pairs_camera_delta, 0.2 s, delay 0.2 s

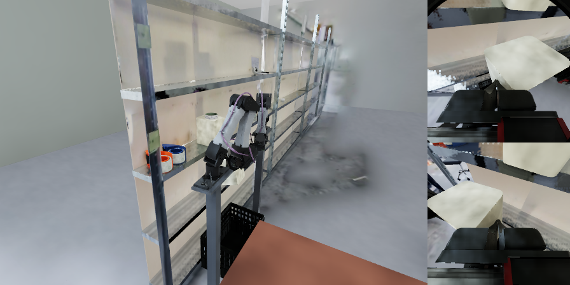R 133 94 1411, -98 19 3, -3 -30 95, 0. L 76 144 1291, -50 3 86, 81 -33 48, 0. Camera 522, 0 -94 -35

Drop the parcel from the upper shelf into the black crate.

R: position x=-1 y=+56 z=-38 rotation rx=-11.3 ry=-3.6 rz=-5.2 | L: position x=+22 y=+37 z=+31 rotation rx=+4.6 ry=+1.6 rz=-8.2
